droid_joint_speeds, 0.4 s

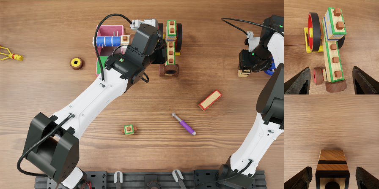R joints -17 127 98 -58 -1 -15, 413 -386 45, 5 -1 -100, -7 -100 1, 53. L joints -35 101 80 -19 -3 -32, 420 -30 210, 65 -39 -65, -17 -91 37, 50. Camera 20 23 905, 32 0 -95, -2 -100 -1

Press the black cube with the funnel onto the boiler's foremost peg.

[0.00, 0.00, 0.01, -0.01, 0.01, 0.00, 0.42, 0.00, 0.00, 0.00, 0.00, 0.00, 0.00, 0.45]
